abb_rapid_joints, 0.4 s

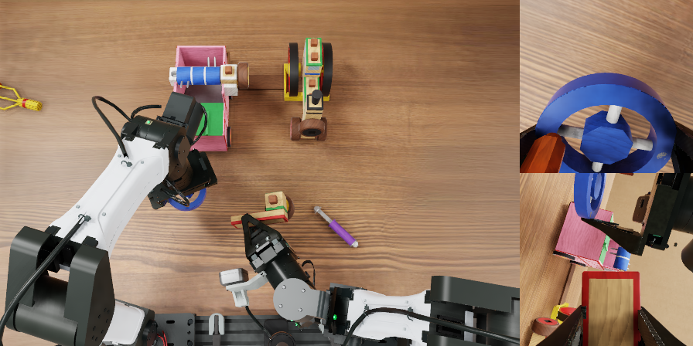R joints 79 86 15 55 45 -89, 183 42 143, 83 52 -20, 6 26 96, 31. L joints -18 93 62 -59 0 -40, 263 169 90, 0 0 -100, 39 -92 0, 77. Camera 20 23 905, 32 0 -95, -2 -100 -1
T_ROB_R: MoveAbsJ [79.1,85.8,14.7,55.4,45.0,-89.3], vmax, fine, tool0;
T_ROB_R: g_MoveTo 31.0;
T_ROB_L: MoveAbsJ [-18.0,93.3,62.4,-59.3,0.0,-40.5], vmax, fine, tool0;
T_ROB_L: g_MoveTo 77.3;

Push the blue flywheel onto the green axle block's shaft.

T_ROB_R: MoveAbsJ [79.1,85.4,14.7,55.3,44.9,-89.2], vmax, fine, tool0;
T_ROB_R: g_MoveTo 0.0;
T_ROB_L: MoveAbsJ [-20.0,92.6,67.9,-64.8,1.5,-31.0], vmax, fine, tool0;
T_ROB_L: g_MoveTo 36.4;
